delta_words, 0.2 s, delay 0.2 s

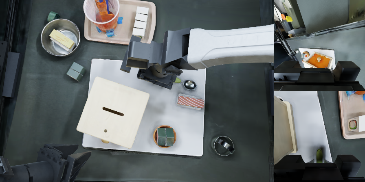R 89 682 131, -11 99 4, 32 -1 95, 37. L -143 572 -73, 50 87 -1, -83 48 29, 43. Camera 705, -1 99 13, 100 1 0

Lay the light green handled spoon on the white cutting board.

R right 4 up 40 away 1 tipaway 0 close 1 L right 0 open 1
